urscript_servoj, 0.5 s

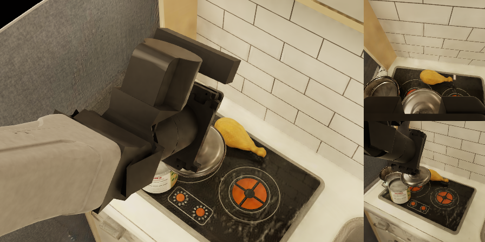R joints 8 87 40 7 0 0, 369 51 110, 75 11 -65, 14 -99 -1, 12. Camera 105 -148 636, 44 36 -82, 63 -78 0
servoj([0.1363, 1.5222, 0.6933, 0.1183, -0.0039, 0.0020])
rq_move(214)

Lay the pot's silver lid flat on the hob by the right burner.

servoj([-0.0787, 1.5311, 0.5915, 0.1931, -0.0066, 0.0023])
rq_move(255)
